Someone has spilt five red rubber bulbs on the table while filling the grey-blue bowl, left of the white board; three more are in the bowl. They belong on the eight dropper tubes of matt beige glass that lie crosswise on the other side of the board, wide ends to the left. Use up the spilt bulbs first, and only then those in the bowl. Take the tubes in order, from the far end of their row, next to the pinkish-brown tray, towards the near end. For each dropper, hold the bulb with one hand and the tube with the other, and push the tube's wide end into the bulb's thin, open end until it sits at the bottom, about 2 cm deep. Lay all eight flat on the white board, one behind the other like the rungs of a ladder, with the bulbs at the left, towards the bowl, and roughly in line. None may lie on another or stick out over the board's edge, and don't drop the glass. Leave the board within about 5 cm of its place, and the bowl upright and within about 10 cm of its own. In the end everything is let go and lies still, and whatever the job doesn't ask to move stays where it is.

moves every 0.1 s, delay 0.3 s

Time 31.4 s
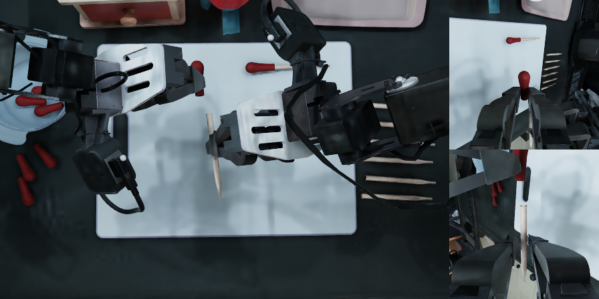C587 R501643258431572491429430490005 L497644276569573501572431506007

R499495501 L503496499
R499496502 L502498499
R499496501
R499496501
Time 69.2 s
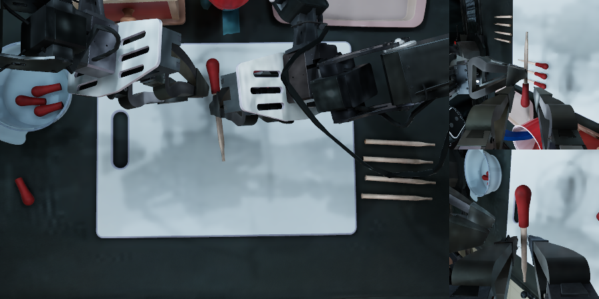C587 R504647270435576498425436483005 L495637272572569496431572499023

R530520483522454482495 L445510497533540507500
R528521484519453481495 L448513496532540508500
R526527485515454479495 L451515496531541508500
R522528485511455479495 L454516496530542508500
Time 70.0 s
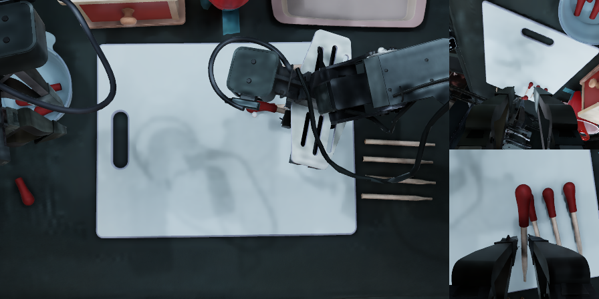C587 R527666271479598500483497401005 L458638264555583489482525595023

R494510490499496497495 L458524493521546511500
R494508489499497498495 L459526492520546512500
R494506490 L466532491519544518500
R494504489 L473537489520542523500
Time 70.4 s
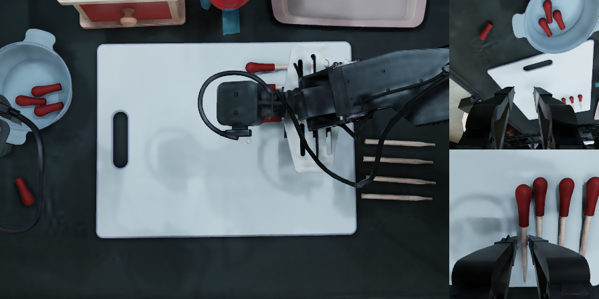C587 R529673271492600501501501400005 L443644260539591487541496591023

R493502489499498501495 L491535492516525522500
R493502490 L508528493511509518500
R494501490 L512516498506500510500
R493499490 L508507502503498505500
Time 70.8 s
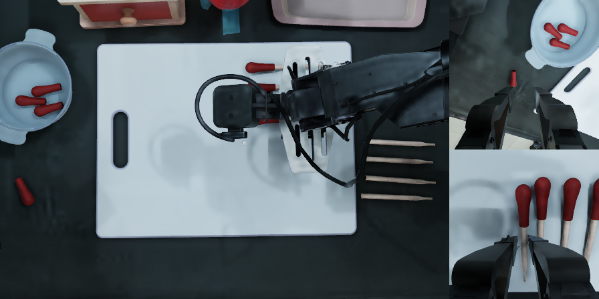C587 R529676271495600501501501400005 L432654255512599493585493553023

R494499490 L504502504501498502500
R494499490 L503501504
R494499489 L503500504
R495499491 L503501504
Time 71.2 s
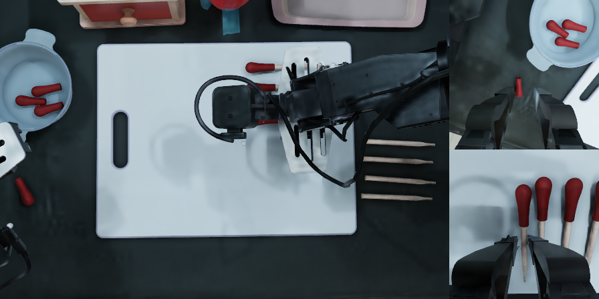C587 R529676271495600501501501400005 L434659253501600500588499547023

R495498492 L503500504
R497499492 L502500504
R498499494
R499499497
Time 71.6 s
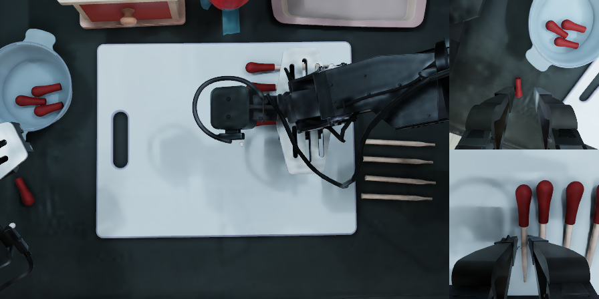C587 R528676270495600500502500400005 L434660253500600500588500548023

hold
hold
hold
hold
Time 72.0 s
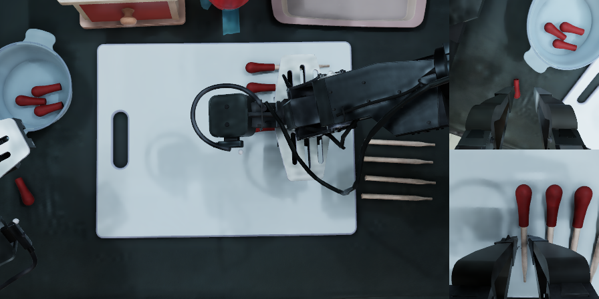C587 R527676268494600500503500400005 L434659254500600500587500548023

R500500500500500499514
R500499501500500499510
R502486501500501503506
R503473501499501508500
R526461503498503511500
R548459503497504512500
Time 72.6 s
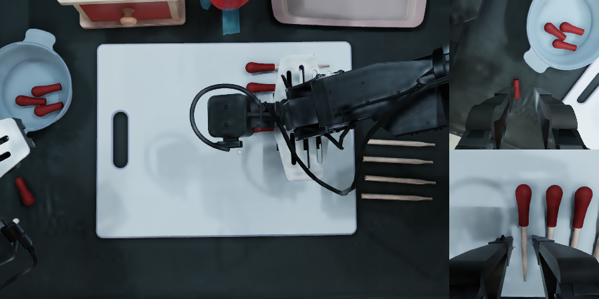C587 R527675268494600500503500400015 L434659254500600500587500549023

R566468504496505513500
R574478504496505513500
R572496503496504511500
R567510502497502507500
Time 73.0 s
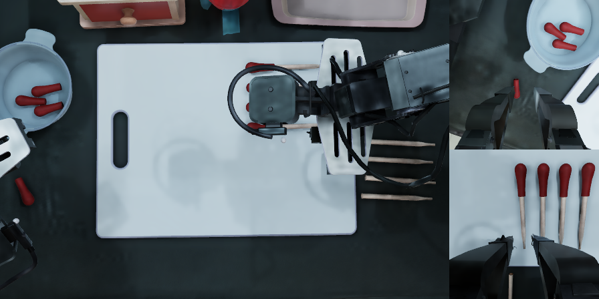C587 R537663270481598497500497400015 L435659254500600500587500549023

R535522500500501496500
R504528498502500487500
R495522499502500488500
R495510500501501495500
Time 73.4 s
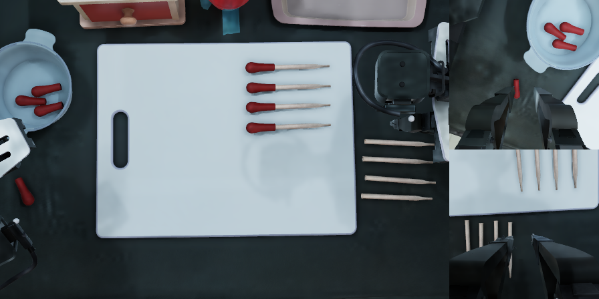C587 R560660271469595493496491400015 L435659254500600500587500549023

R498503500
R499502501
hold
hold
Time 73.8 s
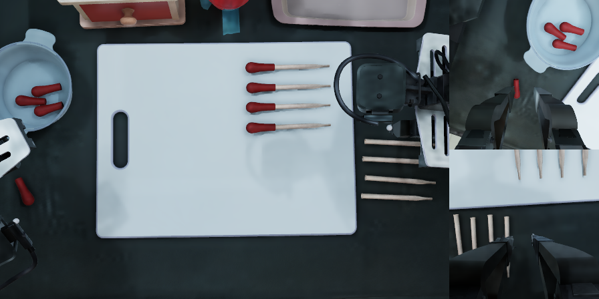C587 R560666270479598495495494400015 L435659254500600500587500549023

hold
hold
hold
hold
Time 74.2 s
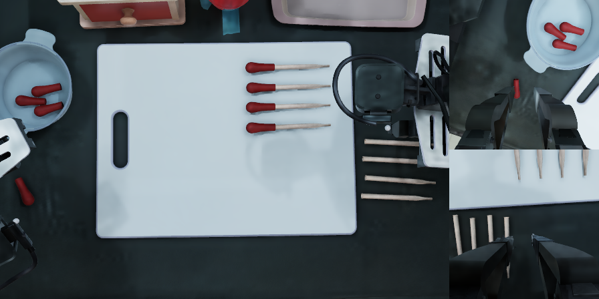C587 R560666270479598495495494400015 L435659254500600500587500549023

hold
R506503491499499499500 L500508490498501497500
R511505481498499498500 L500516480496502493500
R515511477499498495500 L497525475495501491500
R517516479500499492500 L495529474494500491500
R513520488502499490500 L495529484498500497500
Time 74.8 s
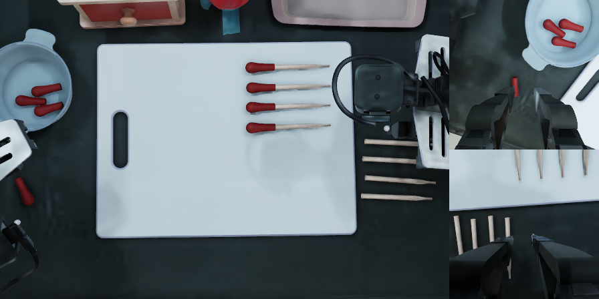C587 R560666269479598495494493400015 L436660252503600499587498549023

R509521496503499490500 L495527493502500503500
R505518499503500491500 L496523500504500506500
R503514499502500493500 L496519501504500506500
R502511499502499495500 L498513500503500504500
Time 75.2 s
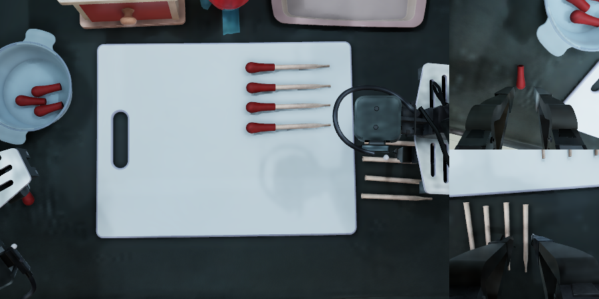C587 R564671263488599495495495400015 L436669245511599494587493549023

R502509500502499495500 L499510499502500503500
R502507499501499496500 L500507498502500502500
R502505499501500497500 L500505498
R502504500 L500504498501500501500
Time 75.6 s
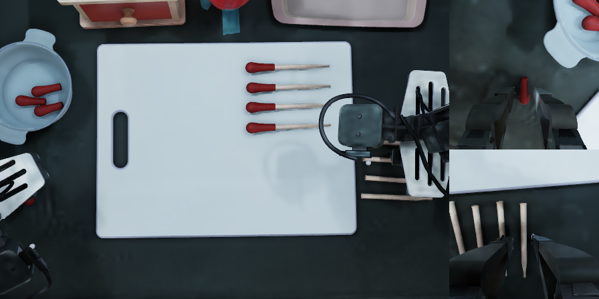C587 R565677263497600499494498400015 L435676245503600499587498549023

R502503500501499498500 L499503498
R502502500500499499491 L500501497500501501485
R502501499500499499491 L499501498500501501485
L500500498500500500492
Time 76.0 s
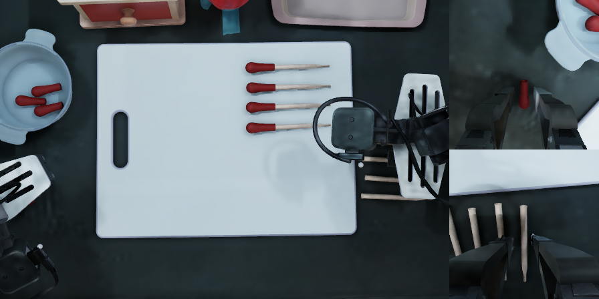C587 R565678263499600500494500400015 L435678246501600501587499549023

R503501500
R503500500
R503500500 L500499498
R503500500500499499507
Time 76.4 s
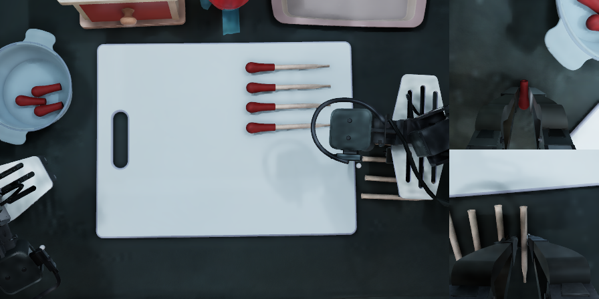C587 R564679263499600500494500400006 L435678245501600501587499549010

R502500500
hold
hold
hold
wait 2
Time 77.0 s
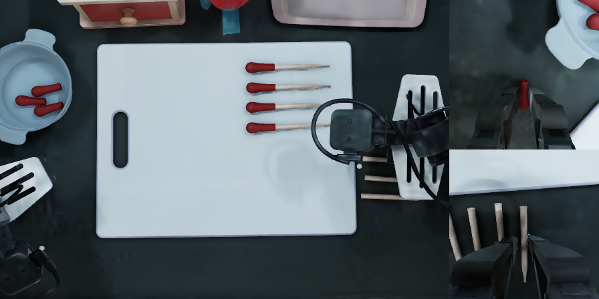C587 R565679263500600500494500400006 L435678245501600501587499549009

R500490500498501505490 L502485501495496494491
R499481500497501510494 L503471501491492489491
R490468497494508518495 L514462510486474485492
R481462495492515522495 L524461519482458484492
R468460492489522522495 L533466527480448487492
R459462490487525521495 L536471528480445490493
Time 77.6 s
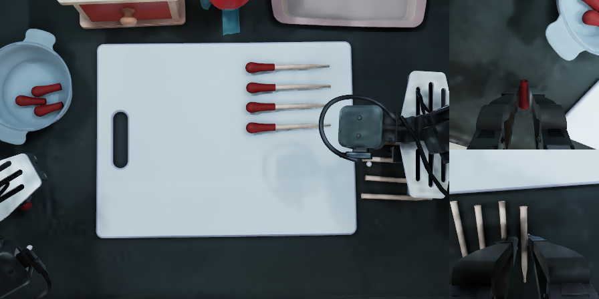C587 R564674262492600497493496400005 L436671244511599494583495556008

R449464489485529518495 L538477529479445493493
R444464489484531517495 L541478527478446493493
R441467490482532515495 L544478527476446493493
R440470491481531513495 L545477527475447493493
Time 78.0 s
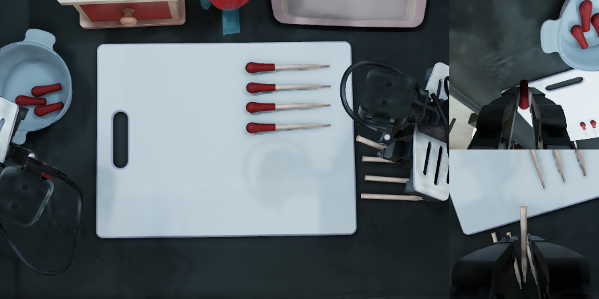C587 R554662259467594489468478408005 L447659251534593485532504595008

R439471493480530512495 L547479528474448494493
R438472495479529511495 L549480529473449495493
R436474499480528510495 L552481530471450495493
R436477502480526510495 L555481531469451494493
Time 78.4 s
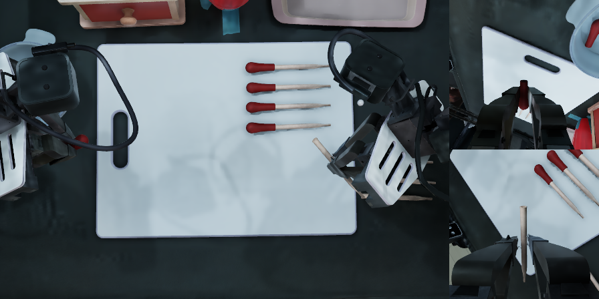C587 R533650254446583486438450439005 L463650260554584488460538583008

R442481510484522509495 L561482531470454493493
R448484517488518507495 L565484530470457493493
R460489521494513505495 L556489521481472494493
R470492521497509504495 L547495514490486496493
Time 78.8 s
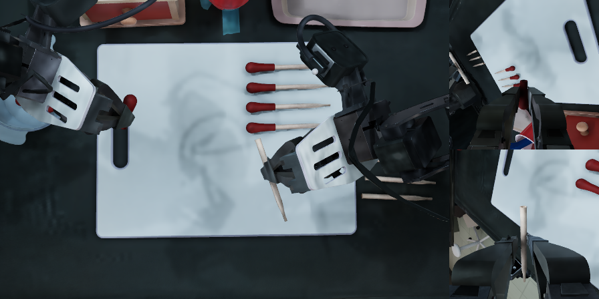C587 R515644252436575486429435473005 L479644268564577493429562533008

R482494514499504503495 L527498508497495498493
R490494508500502502495 L513499508
R494494504 L505499508
R495493503 L503499509
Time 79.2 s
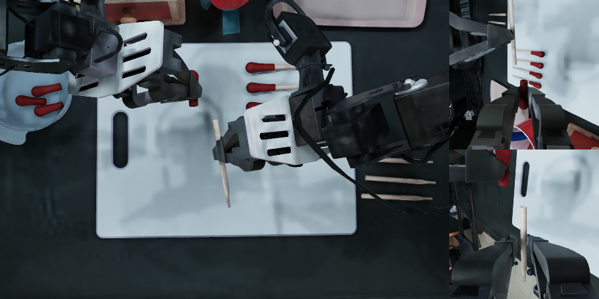C587 R503643257431572490429431489005 L497641273570571497429570494008

R495494502 L503499508
R495494503 L502499508
R496496503 L501500507
R498497502 L501500504
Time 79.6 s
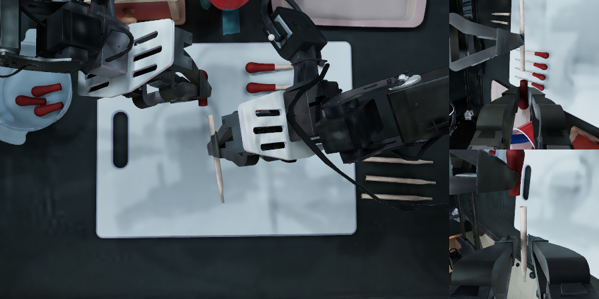C587 R502642258431572490429430490005 L499641273570571497429570492008

R499498502
hold
hold
hold
